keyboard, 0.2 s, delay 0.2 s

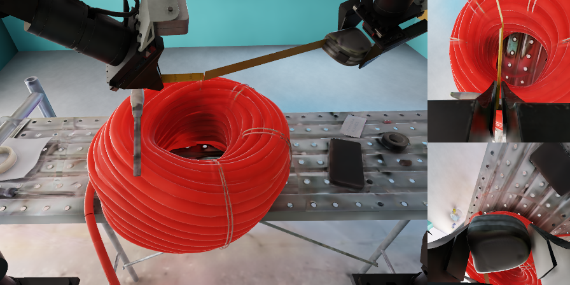R 283 234 543, 11 89 45, 39 38 -84, 75. L -98 225 407, 66 62 43, 18 42 -89, 5. Camera 528, -2 67 74, 100 2 0

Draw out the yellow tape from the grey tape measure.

R> x20 L> d1 x5
